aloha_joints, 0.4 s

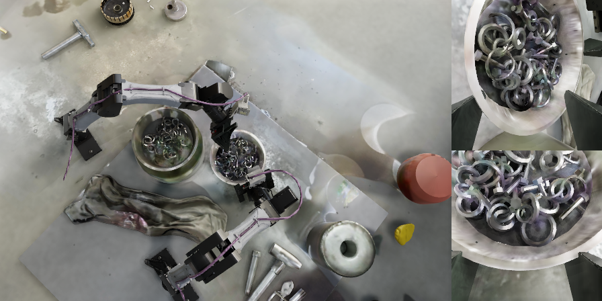R joints 0 121 79 -32 -60 -72, 421 -202 37, 15 87 -48, 99 -16 0, 87. L joints -29 136 113 -24 40 -23, 439 -49 81, 15 -81 -56, -45 -56 69, 87. Camera 246 -290 1242, 14 18 -97, 81 -59 1
[-0.506, 2.370, 1.970, -0.423, 0.691, -0.396, 1.00, -0.009, 2.116, 1.380, -0.554, -1.051, -1.249, 1.00]

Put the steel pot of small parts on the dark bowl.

[-0.531, 2.357, 1.990, -0.415, 0.755, -0.406, 1.00, 0.028, 2.096, 1.396, -0.556, -1.108, -1.232, 1.00]
